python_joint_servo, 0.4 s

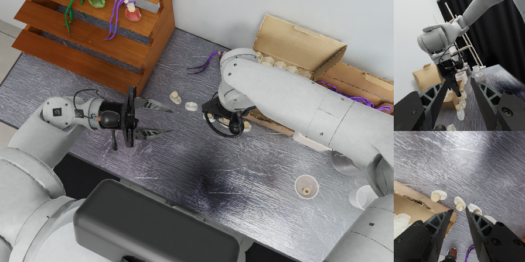R joints -5 -68 -20 -98 -26 -40 63, 349 -7 77, 0 0 -100, -50 86 -1, 32. L joints 126 -59 -100 -108 -28 -38 -68, 249 116 189, 32 -95 6, -87 -32 -38, 47. Camera 115 -17 823, 21 10 -97, 41 -91 0
right.servo_j([-0.085, -1.194, -0.345, -1.702, -0.462, -0.696, 1.106])
right.gripper.move(0.032)
left.servo_j([2.201, -1.027, -1.750, -1.877, -0.486, -0.665, -1.181])
left.gripper.move(0.047)

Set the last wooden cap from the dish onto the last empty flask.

right.servo_j([0.094, -0.983, -0.579, -2.036, -0.560, -0.556, 1.104])
right.gripper.move(0.033)
